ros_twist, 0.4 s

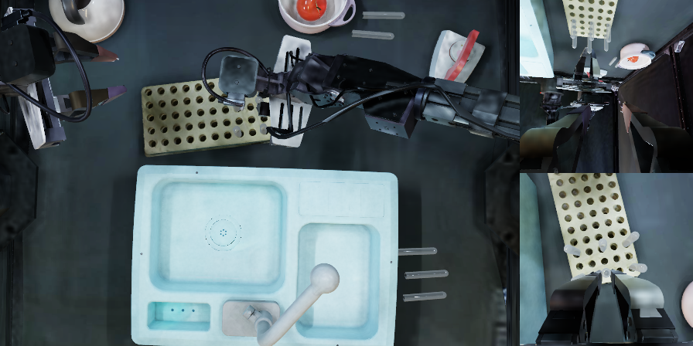R 147 0 83, 5 44 -90, 99 -11 1, 9. L 145 182 257, 22 -78 -58, 96 26 0, 32. Camera 3 1 875, 4 0 -100, 1 -100 0

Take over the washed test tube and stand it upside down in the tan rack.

right_twist: {linear: {x: -0.001, y: -0.007, z: -0.011}, angular: {x: 0.19, y: -0.02, z: 0.01}}
right_gripper: {position: 0.000}
left_twist: {linear: {x: 0.000, y: 0.000, z: 0.000}, angular: {x: 0.00, y: 0.00, z: 0.00}}
left_gripper: {position: 0.032}
